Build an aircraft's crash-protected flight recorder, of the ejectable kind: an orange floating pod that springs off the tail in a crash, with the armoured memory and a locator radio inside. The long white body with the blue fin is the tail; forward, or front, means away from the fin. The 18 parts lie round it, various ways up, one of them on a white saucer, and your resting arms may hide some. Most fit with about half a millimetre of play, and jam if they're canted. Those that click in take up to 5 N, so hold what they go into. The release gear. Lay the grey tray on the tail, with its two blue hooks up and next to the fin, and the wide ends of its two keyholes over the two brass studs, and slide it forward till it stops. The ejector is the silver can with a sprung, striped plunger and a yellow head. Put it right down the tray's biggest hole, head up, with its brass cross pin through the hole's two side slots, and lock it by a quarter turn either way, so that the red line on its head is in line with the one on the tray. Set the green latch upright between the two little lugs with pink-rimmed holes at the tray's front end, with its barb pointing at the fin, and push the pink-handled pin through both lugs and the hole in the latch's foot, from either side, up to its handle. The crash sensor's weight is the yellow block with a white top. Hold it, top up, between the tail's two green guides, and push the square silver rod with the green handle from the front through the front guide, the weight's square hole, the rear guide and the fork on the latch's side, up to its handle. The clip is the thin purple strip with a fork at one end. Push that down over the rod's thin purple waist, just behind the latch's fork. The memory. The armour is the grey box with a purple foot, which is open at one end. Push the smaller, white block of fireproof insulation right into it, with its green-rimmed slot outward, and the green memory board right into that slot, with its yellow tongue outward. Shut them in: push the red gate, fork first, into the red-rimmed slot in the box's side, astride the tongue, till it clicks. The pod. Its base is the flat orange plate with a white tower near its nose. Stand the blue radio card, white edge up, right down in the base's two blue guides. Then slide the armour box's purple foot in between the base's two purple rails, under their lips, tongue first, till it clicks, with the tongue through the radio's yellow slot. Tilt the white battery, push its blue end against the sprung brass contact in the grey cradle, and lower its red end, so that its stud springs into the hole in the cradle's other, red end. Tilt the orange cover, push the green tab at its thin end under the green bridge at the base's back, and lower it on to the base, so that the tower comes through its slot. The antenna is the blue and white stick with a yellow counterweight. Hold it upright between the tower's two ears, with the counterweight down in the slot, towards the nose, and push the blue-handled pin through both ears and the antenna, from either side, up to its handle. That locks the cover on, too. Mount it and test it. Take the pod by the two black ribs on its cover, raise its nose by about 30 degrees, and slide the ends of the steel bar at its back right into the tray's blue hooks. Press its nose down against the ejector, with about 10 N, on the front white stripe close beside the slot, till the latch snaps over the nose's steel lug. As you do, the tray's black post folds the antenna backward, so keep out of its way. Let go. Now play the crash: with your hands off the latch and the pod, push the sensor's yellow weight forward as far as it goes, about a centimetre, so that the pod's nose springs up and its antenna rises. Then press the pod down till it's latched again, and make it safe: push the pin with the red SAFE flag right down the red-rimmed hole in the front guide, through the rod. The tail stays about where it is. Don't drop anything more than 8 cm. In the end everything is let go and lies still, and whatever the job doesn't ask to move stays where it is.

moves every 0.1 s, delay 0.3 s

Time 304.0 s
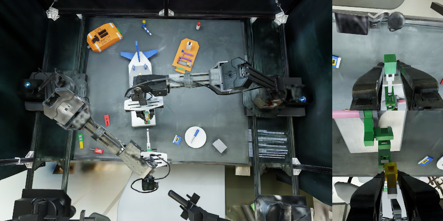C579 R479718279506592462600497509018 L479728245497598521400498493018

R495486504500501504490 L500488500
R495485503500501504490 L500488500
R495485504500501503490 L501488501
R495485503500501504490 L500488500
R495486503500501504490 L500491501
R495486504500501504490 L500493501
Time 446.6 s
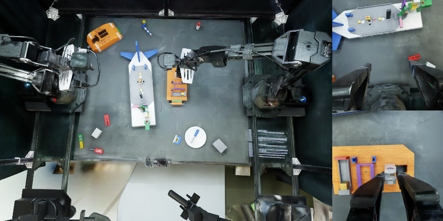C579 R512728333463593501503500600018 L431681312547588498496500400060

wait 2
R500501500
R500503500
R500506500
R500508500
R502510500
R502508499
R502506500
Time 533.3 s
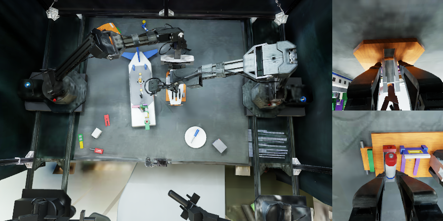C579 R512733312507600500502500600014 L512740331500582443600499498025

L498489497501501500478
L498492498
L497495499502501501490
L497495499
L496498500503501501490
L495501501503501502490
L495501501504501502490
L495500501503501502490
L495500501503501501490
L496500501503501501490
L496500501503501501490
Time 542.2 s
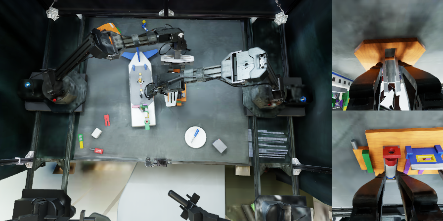C579 R517739311539592499501500600014 L512740331500583444600500499023

R495500500500500502514 L496500501502501501490
R496500500500500502508 L495500501502501501490
R495499500500500502505 L495500501502501501490
R495497500 L496500501502501501490
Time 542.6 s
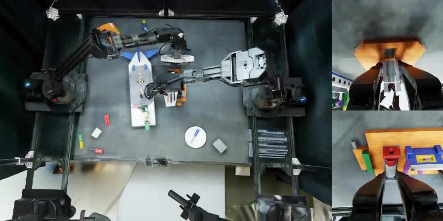C579 R517739311540592499501500600015 L512740331500583444600500499023

R495497500 L495500501502502501490
R495497500500501503500 L495500501502502501490
R495497500500501503500 L495500501502501502490
R495497500 L495500501502501502490
R496497500 L495501501502501501490
R496497500 L495501501502502502490
R496497500 L496500501502501501490
R496496500 L495501501502501502490
R496496500 L495501501502501502490
R496496500 L495500501502502501490
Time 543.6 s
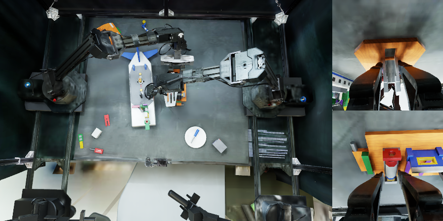C579 R517739311540591499501500600022 L512740331500583444600500499023

R496496500 L495500501502502501490
R496496500 L494501501502501502490
R496496500 L495500501502501502490
R496496500 L495501501502502501490
R496497500 L495500501502502501490
R497497500 L495500501502501502490
R497497500 L495500501502501502490
R497497500 L495500501502502501490
R497496500 L495500501502502501490
R497496500 L495500501502501502490
R497496500 L494501501502501502490
R497497500 L495500501502502501490
R497497500 L495500501502502501490
R497496500 L495500501502501501490
R497496500 L495500501502501501490
R498497500 L495500501502501501490
R497496500 L495500501502501501490
R497496500 L495500501502501501490
R497496500 L495500501502502501490
R497496500 L496500501502502501490
R497497500 L495500501502501502490
R498497500 L494501500502502502490
R498494500 L496500501502501501514
R498492500 L496500501501501501514
R498484500 L497499502500500500512
R498476500499499501500 L500498503
R501471495495494500500 L500497503
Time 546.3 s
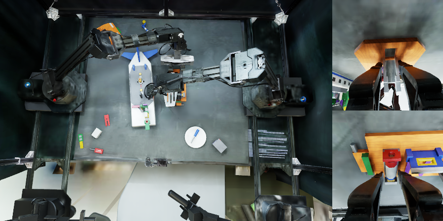C579 R516739311540592499502500600022 L511740331499583444600500498028

R504470491492490499500 L501495503
R510475484485482498500 L501487505
R514481478480476498500 L501480508
R517487473477474497500 L501464512
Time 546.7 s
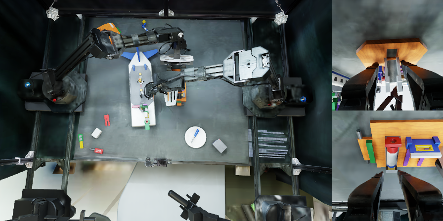C579 R517733310541591498499503600022 L511740331499582443600500498035

R521491472475473497500 L502449516501500497500
R521493472474473498511 L501439513505504491500
R522494472474474499511 L501434509510508486500
R522495471473475499513 L493432500515515481500
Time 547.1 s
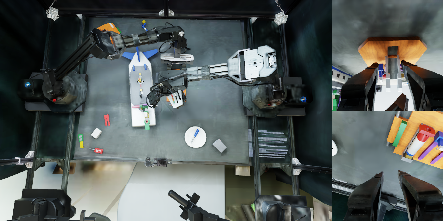C579 R521727303545589488471527592022 L510738332496582443600502497036

R522495471472475500508 L484436492518519478500
R522496471472475501511 L473439484520522478500
R523497471471476502508 L464442483521523478500
R523498470471477504511 L455446485521524479500
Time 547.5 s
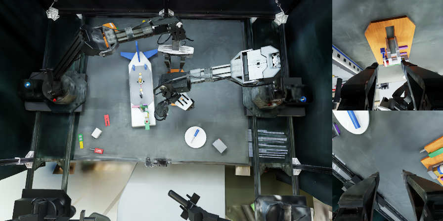C579 R527725294551582475445553564037 L508724335501588453598491485036

R523498471470478504508 L449449486521525480500
R523499470470479506509 L443453486521525481500
R524501470469481506505 L439456485520526482500
R524502469469482507500 L436459484519526483500
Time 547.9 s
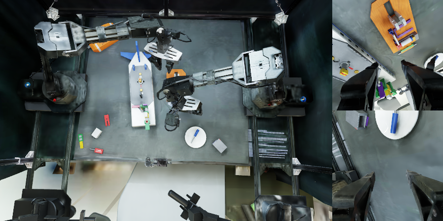C579 R533724285556574463429566523051 L495710330512595472585476452036

R525503469469482508500 L434462484519526485500
R526504469468483509500 L434466483518526486500
R526505468468485509500 L434469482517526487500
R527507468468487510500 L433472481516526488500
